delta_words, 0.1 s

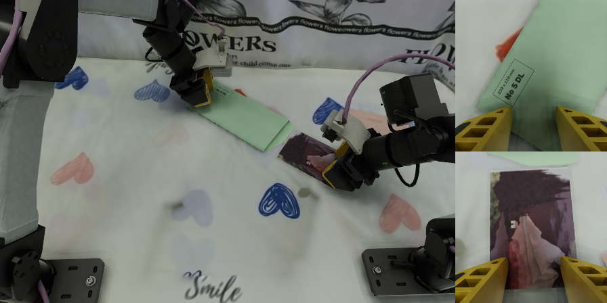R 219 505 312, -43 84 32, 58 -1 82, 52. L -41 498 498, 49 87 -4, -9 0 -100, 42. Camera 520, 1 83 56, 100 -1 0

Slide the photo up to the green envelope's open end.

R left 3 down 4 near 1 tipnear 2 tipright 1 close 1 L left 4 down 10 near 4 tipnear 1 tipleft 2 close 1
